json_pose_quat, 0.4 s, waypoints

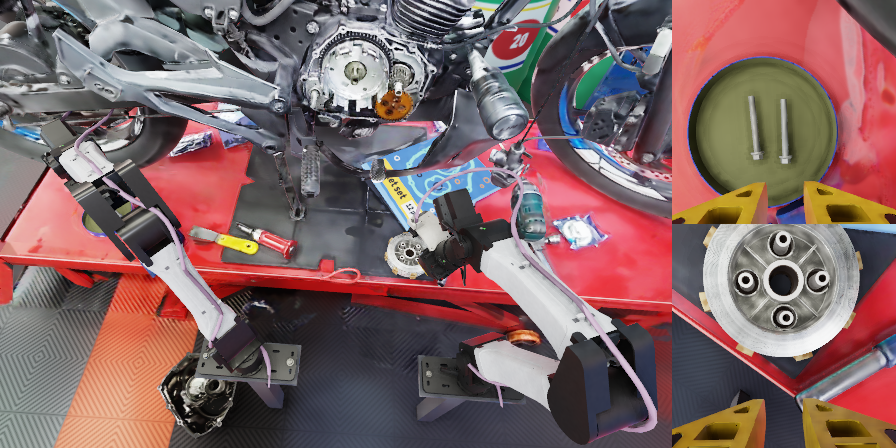R 217 -146 107, 34 13 -93, 63 -77 12, 16. L 337 635 110, 30 37 -88, 78 -62 0, 16. Camera -197 41 856, 55 3 -84, 8 -100 1
{"right": {"position": [0.217, -0.146, 0.107], "rotation": [0.001, -0.922, -0.340, -0.185], "gripper": 0.016}, "left": {"position": [0.337, 0.635, 0.110], "rotation": [0.107, -0.872, -0.423, -0.221], "gripper": 0.016}}

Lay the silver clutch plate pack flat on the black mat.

{"done": true}
